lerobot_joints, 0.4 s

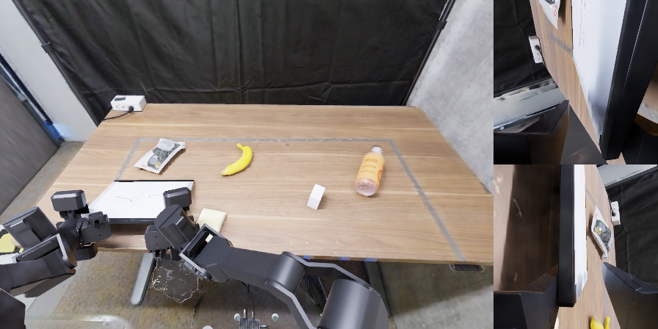R joints 59 132 89 18 21 -64, 378 249 80, 74 53 -41, 48 0 88, 36. L joints 40 100 40 31 20 110, 375 489 77, 85 26 -46, -48 1 -88, 36. Camera 46 38 629, 68 2 -73, 2 -100 -1
{"right_j1.pos": 58.7, "right_j2.pos": 132.4, "right_j3.pos": 88.9, "right_j4.pos": 17.6, "right_j5.pos": 20.7, "right_j6.pos": -64.1, "right_grip.pos": 42, "left_j1.pos": 40.3, "left_j2.pos": 99.7, "left_j3.pos": 40.0, "left_j4.pos": 30.6, "left_j5.pos": 20.5, "left_j6.pos": 109.6, "left_grip.pos": 42}

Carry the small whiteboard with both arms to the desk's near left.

{"right_j1.pos": 58.6, "right_j2.pos": 134.2, "right_j3.pos": 95.5, "right_j4.pos": 3.7, "right_j5.pos": 19.2, "right_j6.pos": -56.6, "right_grip.pos": 100, "left_j1.pos": 38.7, "left_j2.pos": 99.8, "left_j3.pos": 44.4, "left_j4.pos": 17.4, "left_j5.pos": 16.1, "left_j6.pos": 113.3, "left_grip.pos": 100}
